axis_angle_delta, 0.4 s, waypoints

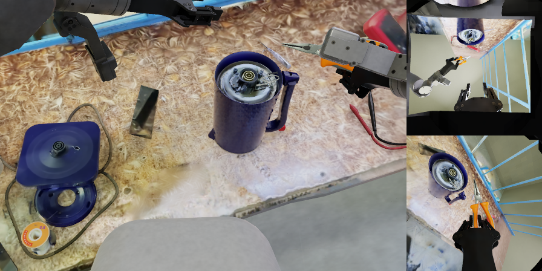R 483 -258 282, 71 26 -65, 70 -30 65, 16. L 473 -8 420, 44 -76 -47, 86 50 -1, 38. Camera 19 6 803, 52 -2 -85, 0 -100 3

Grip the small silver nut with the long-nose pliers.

right position: 0.3 1.9 4.5; rotation: -0.60 -0.41 0.69 18.2; gripper: 0.0
left position: 0.0 0.0 0.0; rotation: -0.49 0.28 0.83 0.8; gripper: 3.8
